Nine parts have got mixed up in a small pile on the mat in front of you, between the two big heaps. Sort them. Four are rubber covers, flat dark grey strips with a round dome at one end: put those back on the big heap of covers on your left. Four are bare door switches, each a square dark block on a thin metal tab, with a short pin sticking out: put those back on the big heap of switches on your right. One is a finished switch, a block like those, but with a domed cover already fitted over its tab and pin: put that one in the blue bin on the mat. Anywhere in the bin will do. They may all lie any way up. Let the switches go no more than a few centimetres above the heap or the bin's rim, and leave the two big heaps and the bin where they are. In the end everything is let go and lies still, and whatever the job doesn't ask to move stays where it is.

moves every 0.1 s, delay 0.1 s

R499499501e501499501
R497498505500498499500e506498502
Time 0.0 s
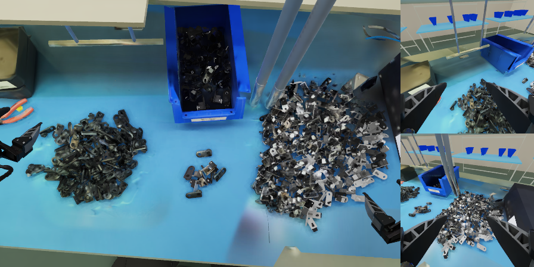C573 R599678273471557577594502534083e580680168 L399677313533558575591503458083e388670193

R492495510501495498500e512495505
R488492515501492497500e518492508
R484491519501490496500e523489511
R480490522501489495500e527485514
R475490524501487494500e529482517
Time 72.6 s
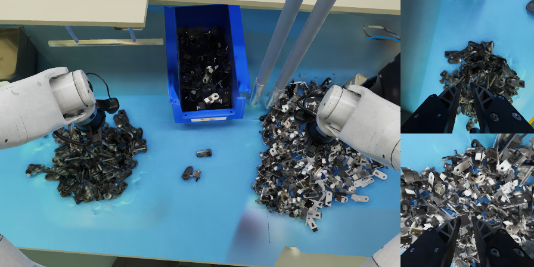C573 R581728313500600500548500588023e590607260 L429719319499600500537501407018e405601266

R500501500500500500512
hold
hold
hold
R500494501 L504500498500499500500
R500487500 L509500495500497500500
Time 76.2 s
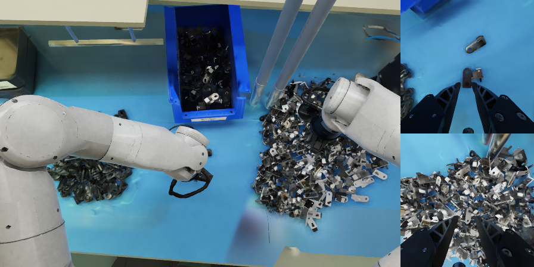C573 R581719314500600500548500588036e590602257 L490734291500600501590501457024e435615285

L500515499
L499512499
L499508499
L500504499
L500502499500499500493
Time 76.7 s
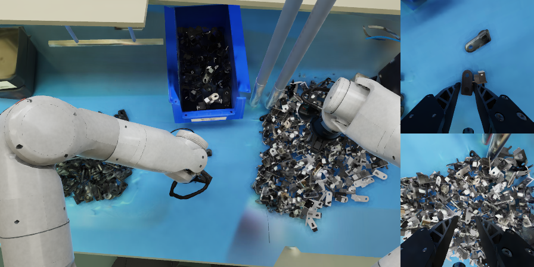C573 R581719314500600500548500588036e590602257 L489740290500600501590501457024e437619286

L500501499500499500493
L500501499499500500487
L500501499499500500488
L500501499500500500488
L500501499500500500493
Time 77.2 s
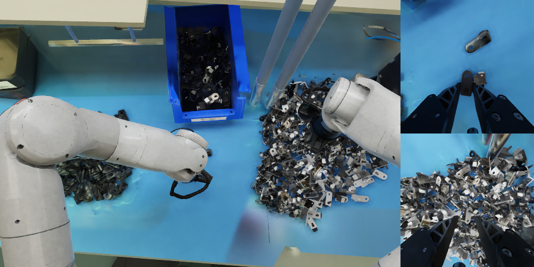C573 R581719314500600500548500588036e590602257 L490740291500600501591500458020e437619286

L500498499500500500493
L500494499500500500493
L500486499
L500480500
L500476499500503500490
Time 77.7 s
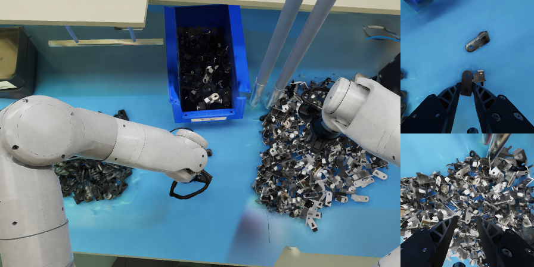C573 R581719314500600500548500588036e590602257 L489737290500600501591500458020e436616285

L499475498500506500490
L494475492500521500490
L489477486500535500490
L487484480499542500490
L486490478499543500490
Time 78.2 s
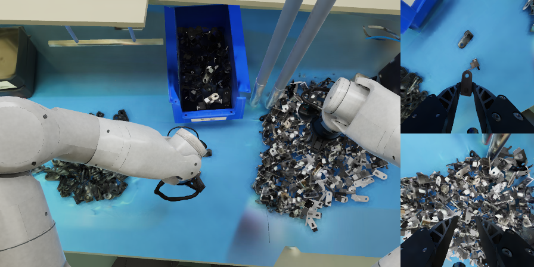C573 R581719314500600500548500588036e590602257 L486726287500600501569501427020e431608282

L490495483499529500490
L495497489500516500490
L498498496500507500490
L500498498
Le503496499
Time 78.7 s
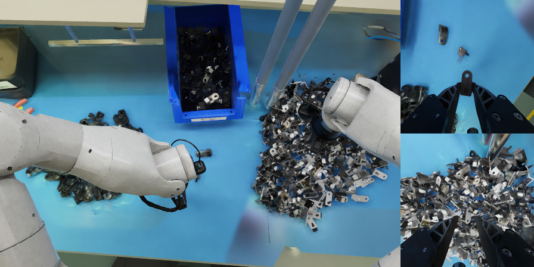C573 R581719314500600500548500588036e590602257 L482724281500600500537500407020e426607280

hold
hold
hold
hold
L495497503
L491495506
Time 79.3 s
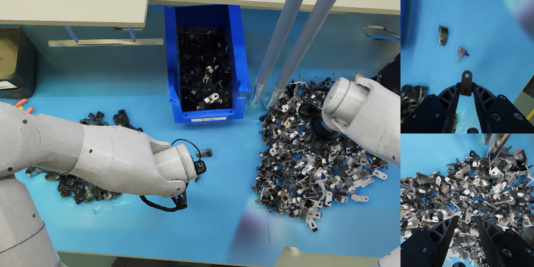C573 R581719314500600500548500588036e590602257 L482724282500600500536500407020e425606279

L480493512
L472491516e483485485
L463492522e481483481
L458493529
L453496530
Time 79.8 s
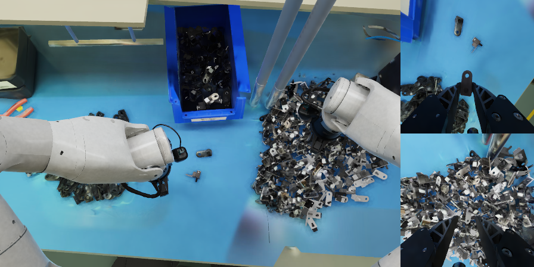C573 R581719314500600500548500588036e590602257 L469720290500600500535500407020e417601273

L452498531e485491484
L453500530e495488488
L453499531
L461502525
L467505522
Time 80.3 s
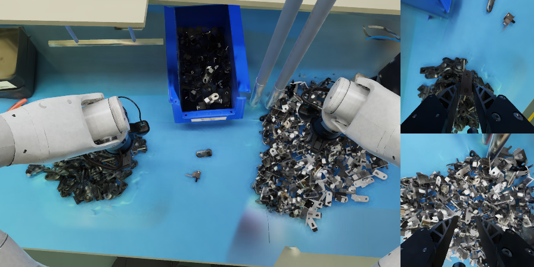C573 R581719314500600500548500588036e590602257 L447720306500600500536500407020e409599267

L478511514
L485517508
L494515502
L498512500
L500506500500500500516
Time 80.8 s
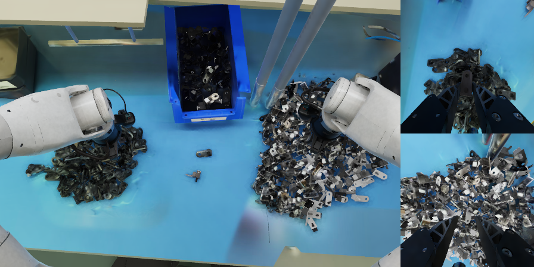C573 R581719314500600500548500588036e590602257 L438725312500600500537500407020e408602268

L501502500500500500516
L501500501500500500511
hold
hold
hold
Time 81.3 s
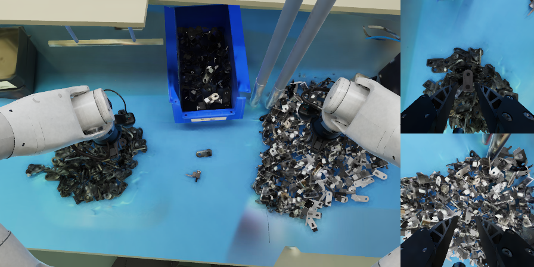C573 R581719314500600500548500588036e590602257 L438726312500600500537500407034e408603269

R494500499500497500500 L501496500
R489500497500493500500 L501491500
R476500494500485500500 L500484500
R466499492500479500500 L500481499
R453499489500472500500 L499487499
R446500486500467500500 L499494499
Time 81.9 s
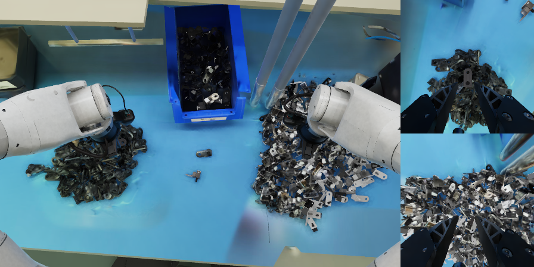C573 R570719311501600500525500597036e586600259 L439720312500600500537500407034e408600267

R437501483500461500500 L499498498
R433501482500458500500
R429504480499456501500
R428509479499456500500
R430514478499458500495
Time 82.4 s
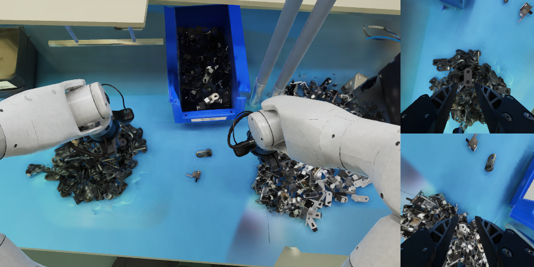C573 R541720305501600501461499592036e572595265 L439719312500600500537500407034e408599266

R432517479499459500495
R440518481499463500500
R445517484499467501500
R457515488499474501500
R465513491500480500500
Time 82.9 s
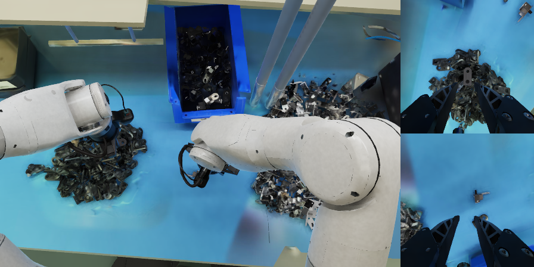C573 R507728296501600500409501541032e548600273 L439719312500600500537500407034e408599266

R479508495500488500500
R487504497500494501500
R495502500
R497501499
R498500499
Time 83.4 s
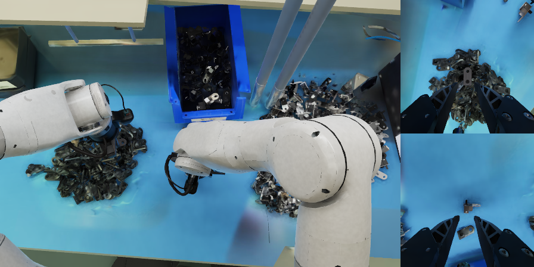C573 R500731295501600501404500527032e541602275 L439719312500600500537500407034e407599266

R498500499
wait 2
R498501498
R498502496
R498506493
R498509491
R499514493
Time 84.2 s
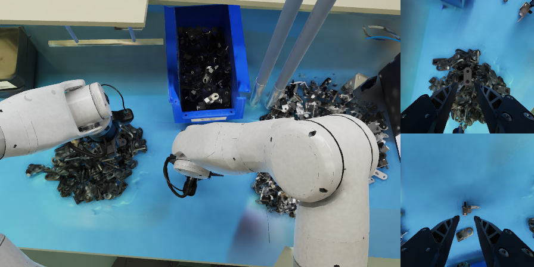C573 R499732293500600501404500526032e540603275 L439719312500600500537500407034e407599266

R500517497
R501517500
R501516501
R501513500
R501510500
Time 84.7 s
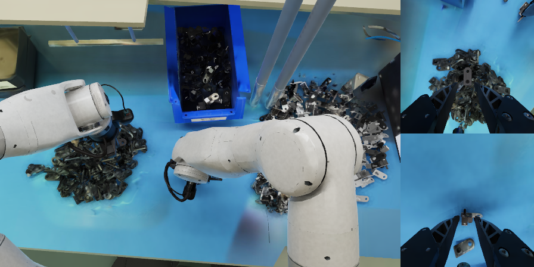C573 R498740292500600500403500526032e538608277 L439719312500600500537500407034e407599266

R500506501500500500493
R500503501500500500493
R500501501500500500486
R501500500500500499486
R501500500500500499487
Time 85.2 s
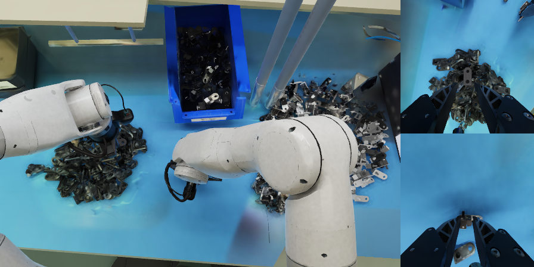C573 R498742292500600500403500526021e537610278 L439719312500600500537500407034e407599266

R500500500500500500488
R500500500500500500493
R501500500500500500493
R501497500500500500493
R500494500
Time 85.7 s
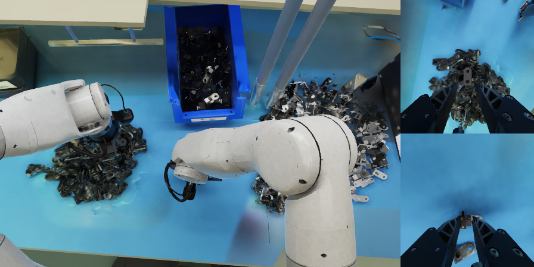C573 R498741292500600500403500526020e537610277 L439719312500600500537500407034e407599266

R500485500
R499479500
R500474501500502500490
R501472501500503500490
R510473502500515501490
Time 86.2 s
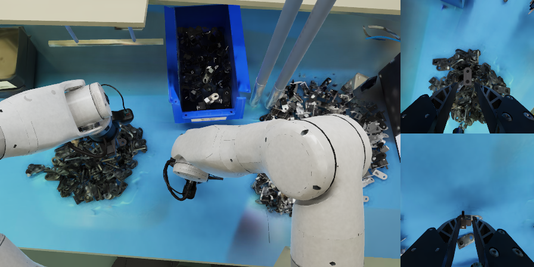C573 R499733292501600500404501528020e540604275 L439719312500600500537500407034e407599266

R519475502500526501490
R530482503501537500490
R535488503501544500490
R537494502500545500490
R536497502500544500490
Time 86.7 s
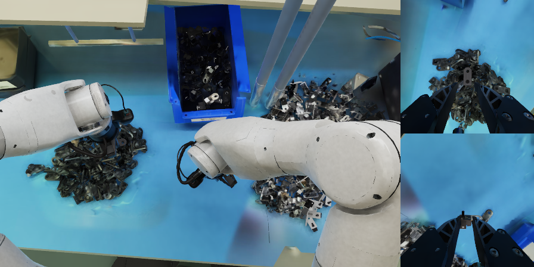C573 R510724293500600500431500573020e553598272 L439719312500600500537500407034e407599266

R528499502500535500490
R522500500500526500490
R510500499500513501490
R503501499500503501490
hold
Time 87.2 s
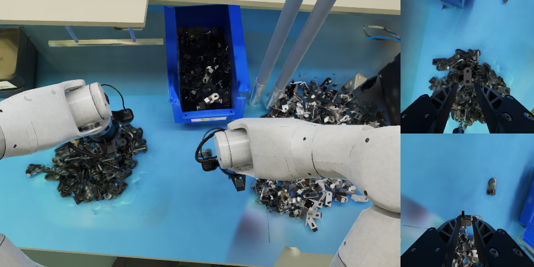C573 R523724293501600500480500598020e567599269 L439719312500600500537500407034e407599266

hold
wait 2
R505497500
R510495502
R522492505
R531490507
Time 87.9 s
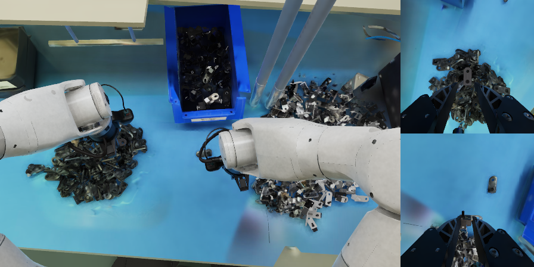C573 R526723293500600500480500598020e570598268 L439719312500600500537500407034e407599266

R541490509
R546492511
R549495511
R549497512
R543501511
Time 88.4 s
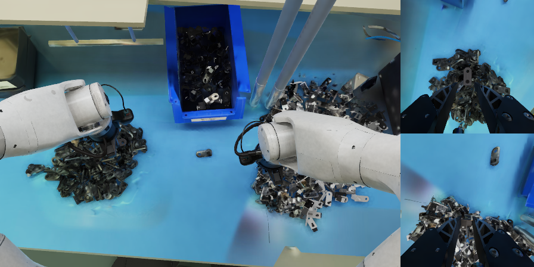C573 R545720296500600500479500598020e579594260 L439719312500600500537500407034e407599266

R538503509
R526509506
R517514505
R507517502
R503517501
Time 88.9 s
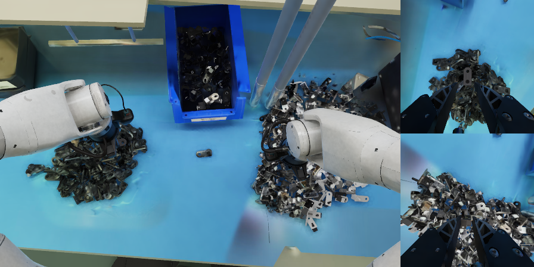C573 R561724299500600501480499598020e584597258 L439719312500600500537500407034e407599266

R501512501
R500506501
R500502502500500499516
R500500502500500499516
R500500502500500500512
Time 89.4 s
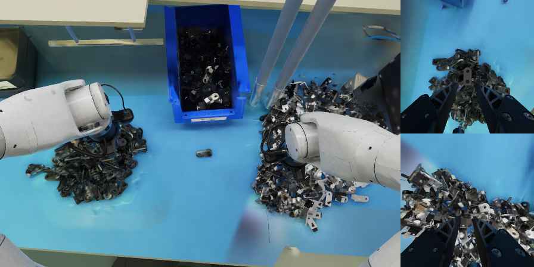C573 R562728299500600500480500598028e584600260 L439719312500600500537500407034e407599266

hold
hold
hold
R500494500
R500489500
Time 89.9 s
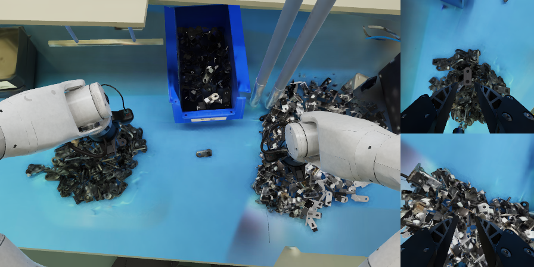C573 R562728300500600500480500598035e584600260 L439719312500600500537500407034e407599266

R499478501
R500471500
R500467501
R500467501
R499475501
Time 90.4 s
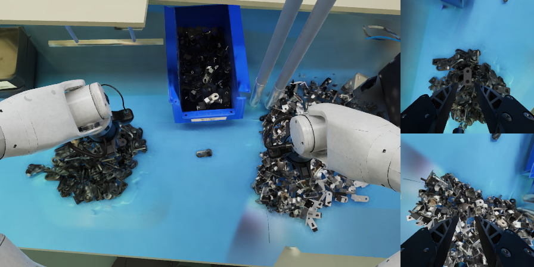C573 R562716299501600500480501598035e584593254 L439719312500600500537500407034e407599266

R500482501
R500491499
R500497500
hold
hold
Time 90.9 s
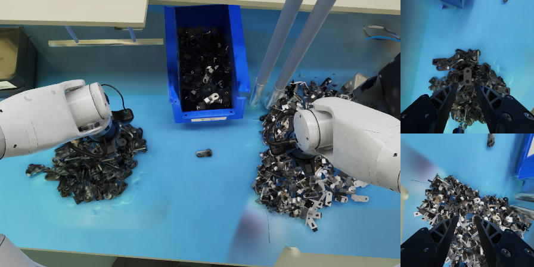C573 R562710300500600500480500598035e584589250 L439719312500600500537500407034e407599266

hold
hold
hold
hold
hold
